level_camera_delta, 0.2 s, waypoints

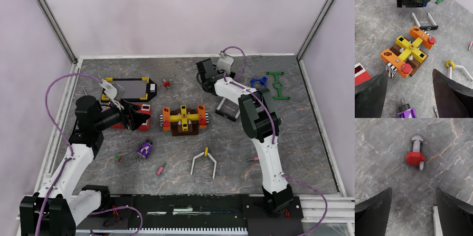R 180 908 712, 48 54 69, 84 -4 -54, 59. L -147 740 461, 79 18 59, 62 -28 -74, 59. Camera 956, -3 86 50, 100 3 0

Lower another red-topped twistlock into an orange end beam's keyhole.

R502493506506505501501 L500500500500500500501
